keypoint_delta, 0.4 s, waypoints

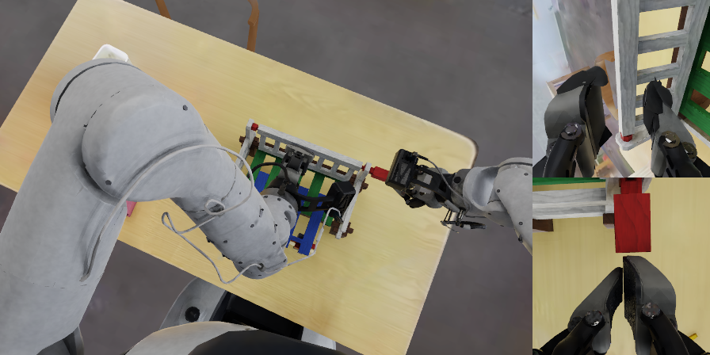R 273 780 174, -55 80 25, 40 -1 92, 0. L 67 740 223, 31 59 75, -23 81 -54, 25. Camera 920, 0 97 24, 100 0 0

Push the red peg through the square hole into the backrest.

R493500502499500501499500501 L500500500501496502499504498
